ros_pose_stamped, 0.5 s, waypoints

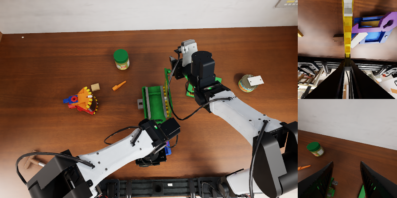R 477 -91 175, 86 28 -43, 31 -95 -1, 61. L 94 31 63, -29 0 -96, 9 -100 -2, 13. Camera 67 31 785, 36 0 -93, -2 -100 -1
right_pose: {position: {x: 0.4769, y: -0.0910, z: 0.1749}, orientation: {x: -0.835, y: -0.130, z: -0.528, w: 0.086}}
right_gripper: {position: 0.0612}
left_pose: {position: {x: 0.0943, y: 0.0306, z: 0.0634}, orientation: {x: -0.988, y: -0.045, z: 0.148, w: 0.005}}
left_gripper: {position: 0.0131}

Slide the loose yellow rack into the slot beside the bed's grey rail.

right_pose: {position: {x: 0.4766, y: -0.0912, z: 0.1742}, orientation: {x: -0.835, y: -0.131, z: -0.527, w: 0.086}}
right_gripper: {position: 0.0620}
left_pose: {position: {x: 0.1012, y: 0.0230, z: 0.0699}, orientation: {x: -0.989, y: -0.043, z: 0.141, w: -0.009}}
left_gripper: {position: 0.0000}
